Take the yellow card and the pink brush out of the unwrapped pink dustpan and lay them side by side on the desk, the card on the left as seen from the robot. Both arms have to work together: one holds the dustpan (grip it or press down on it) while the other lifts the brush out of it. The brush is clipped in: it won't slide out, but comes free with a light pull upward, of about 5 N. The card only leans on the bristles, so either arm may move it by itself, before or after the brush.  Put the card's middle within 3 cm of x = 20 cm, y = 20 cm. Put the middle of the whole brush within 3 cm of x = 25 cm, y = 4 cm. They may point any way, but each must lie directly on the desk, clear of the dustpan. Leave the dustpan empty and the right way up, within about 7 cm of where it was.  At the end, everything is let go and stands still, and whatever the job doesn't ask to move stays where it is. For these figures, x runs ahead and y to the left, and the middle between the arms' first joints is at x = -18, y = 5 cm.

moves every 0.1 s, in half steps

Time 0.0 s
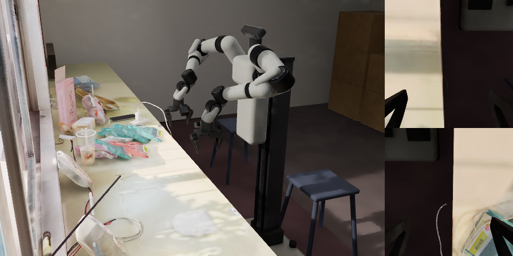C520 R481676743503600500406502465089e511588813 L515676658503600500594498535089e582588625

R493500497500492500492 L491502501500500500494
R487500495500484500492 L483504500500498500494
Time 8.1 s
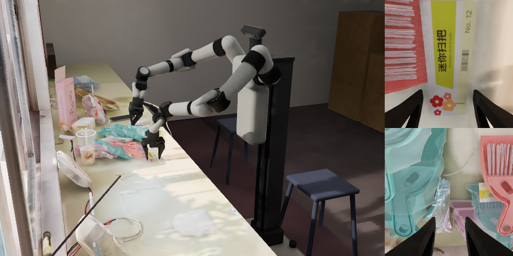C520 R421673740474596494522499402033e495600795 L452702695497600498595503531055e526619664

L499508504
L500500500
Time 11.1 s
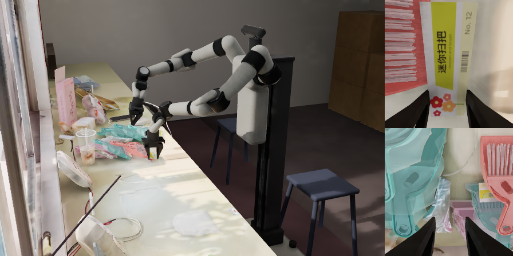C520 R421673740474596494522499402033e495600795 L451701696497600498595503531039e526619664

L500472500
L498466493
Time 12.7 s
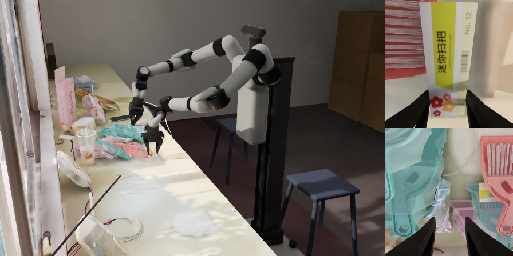C520 R421673740474596494522499402033e495600795 L451695695497600498595504530039e525616662

hold
L507496492
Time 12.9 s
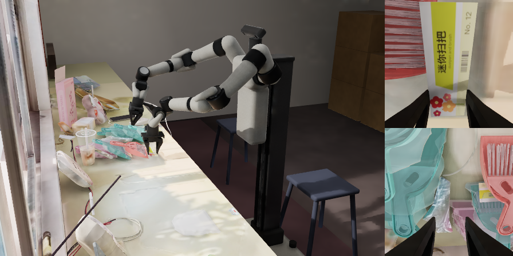C520 R421673740474596494522499402033e495600795 L451695695497600498595504530039e526616662

L514492486
L531486469
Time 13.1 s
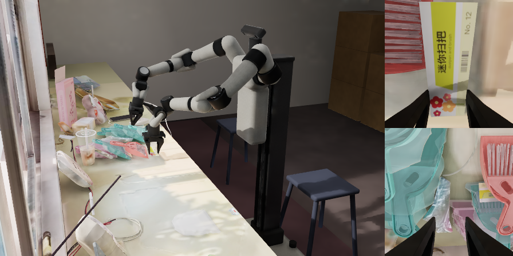C520 R421673740474596494522499402033e495600795 L452695695497600498595503530039e526615661

L542482456
L554484435
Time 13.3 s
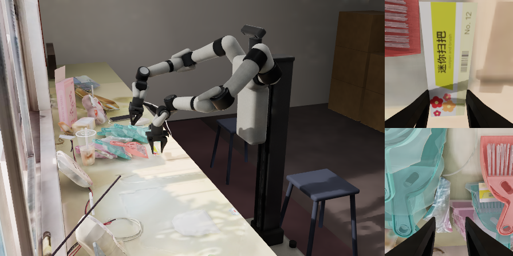C520 R421673740474596494522499402033e495600795 L457693692498600499595503530039e529614655

L563488423
R499500497499500502500 L573496412501496498500
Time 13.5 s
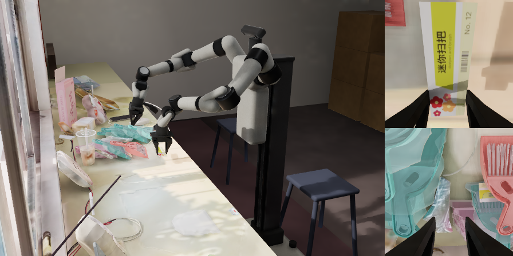C520 R421673740474596494522499402033e495600795 L463691686498600499595503530039e534612648

R500500496499500504500 L579502408
R496500483499500508500 L580508406
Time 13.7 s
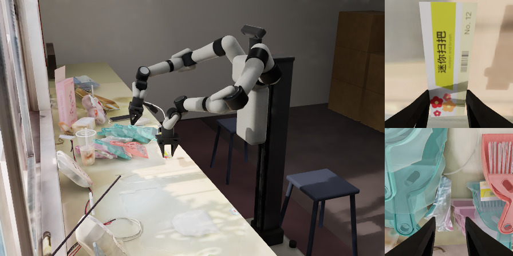C520 R421673740473596494521500402033e495600795 L470690677498600499595502531039e542610641

R494502466498500512500 L584512412501498498500
R492506446496498516500 L582522422
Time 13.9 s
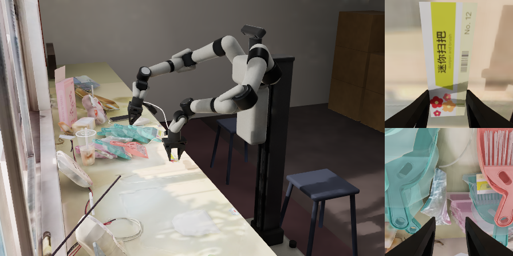C520 R419672737466594492520499402033e495601795 L480692666498600500595502532039e552607634

R495510432498498516500 L577528424
R495514417498498516500 L565534439501498498500
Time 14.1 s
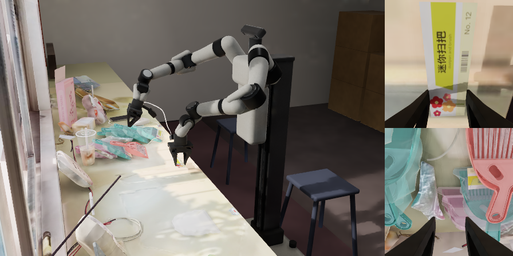C520 R418673730461592492520500402033e494603793 L487694659499600499595501532039e558605630

R492516412496498518500 L557536451
R492518414496498516500 L537532469
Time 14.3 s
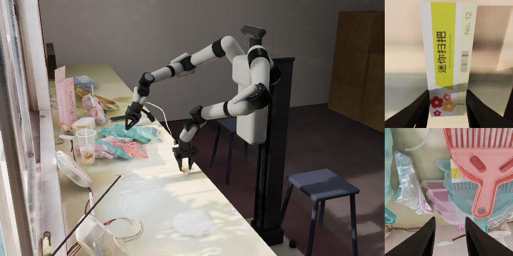C520 R416674722455589490521500402033e493606790 L492697654500600499594501533039e562605628

R495522421498498512500 L526528482503502499500
R495520432497498509500 L510522495
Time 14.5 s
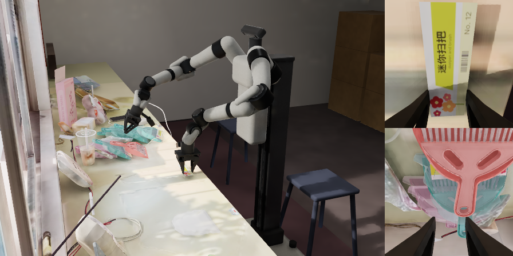C520 R416675714451586488522499402033e492609786 L494700653500600500595500533039e564605628

R495520449498500506500 L503516497
R500516470 L500510500500500500517
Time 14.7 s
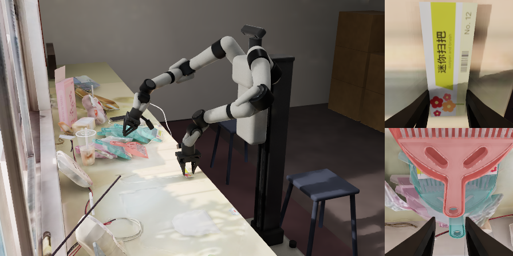C520 R415676710450586488522499402033e492610783 L494701653501600500594499533042e564606628

R500512487 L499504504502500501517
R500506496 L497502501500500500511
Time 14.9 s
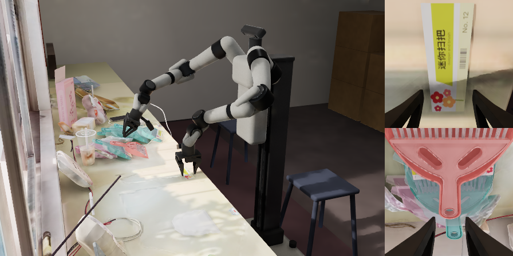C520 R415677709450586488522499402033e491611782 L494701653501600500594499533054e564606628

R500506500
R501504498
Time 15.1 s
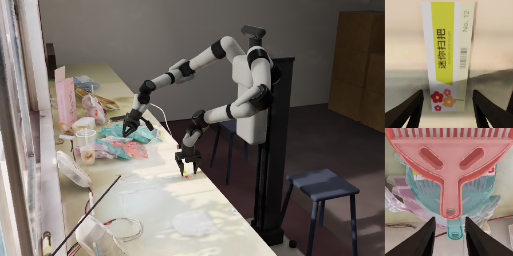C520 R415677709450586488522499402033e491611782 L494701652501600500594499533054e564606628

R501504496
R501504496
R501504498
R501504498
R503504499
hold
R503504499
hold
L502496501
L500490500
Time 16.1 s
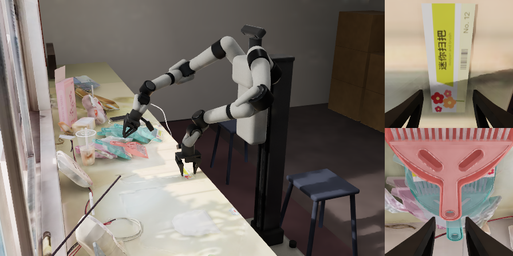C520 R415678709450586488522499402033e491611782 L494701653501600500594499533054e564606628

R498502499 L492476504501502503500
R496506499 L486464510
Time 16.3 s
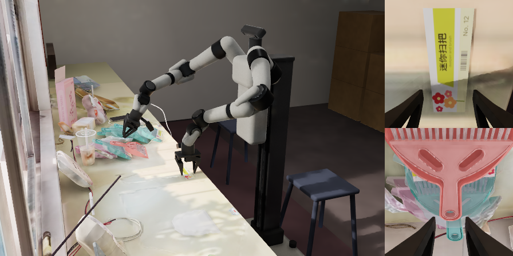C520 R415678709450586488522500402033e491611782 L494699654500600501595500532054e564605628

R495514496 L470454523500508506496
R494520498502500501500 L457450529500514511500
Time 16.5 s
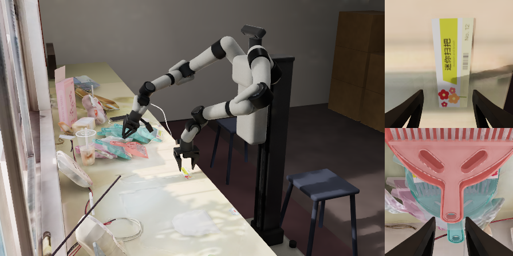C520 R414679709449585489521501402033e491612781 L491696655498600501595501530052e563604628

R493526495 L440452546501522520487
R492528493 L426454560502530524490
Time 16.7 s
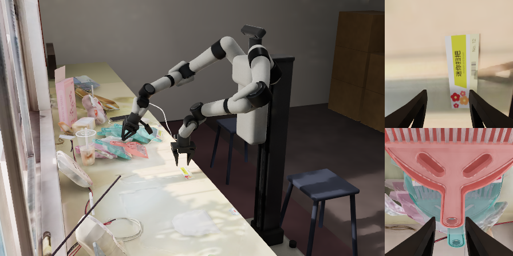C520 R414681709449585490522501402033e491613780 L488693658495600501597505525046e562603628

R494528493 L412464570501538530485
R494526493 L403472573502540535490
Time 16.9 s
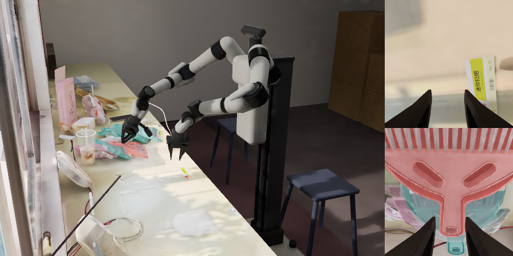C520 R413685709449586490522502402033e491615778 L477688667482598504598517509033e558604630

R493520495 L402486574502542535485
R496518494 L403496577502542535491
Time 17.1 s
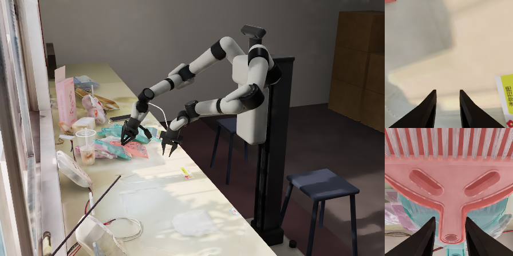C520 R413688709449586490522502402033e491616776 L466687674471595508595530494023e555607632

R498508495 L406504580505542534485
R497502497 L411508580505542532491
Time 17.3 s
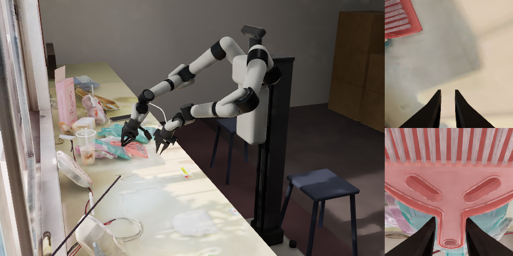C520 R413689708449586490522502402033e491616776 L457688682462591514589541481012e550611635

R497498497497500501467 L416508571504536529486
R497498497497500501467 L424508568503532527491
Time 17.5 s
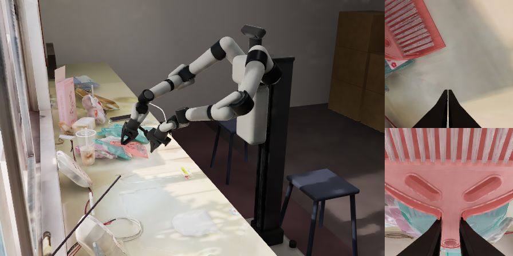C520 R412689708449585490522502402018e491616776 L449689688455587520582549471000e546615638

R499498497498500499481 L437508560503526520500
R498498499498500499484 L448506553503520516500
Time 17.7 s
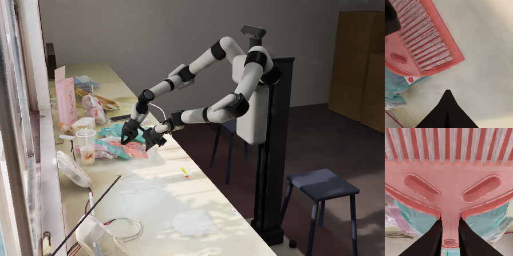C520 R412689708449585490522501402017e491616776 L443690693451584524576555465000e542618642

R498498499498500499484 L465504536501512509500
R499498497498500499484 L478500526500506504500
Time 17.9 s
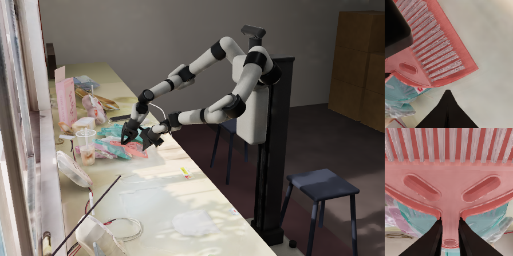C520 R412689708449585490522501402017e491616776 L440691696450583526573556462000e540619645

L489498513
L494496504
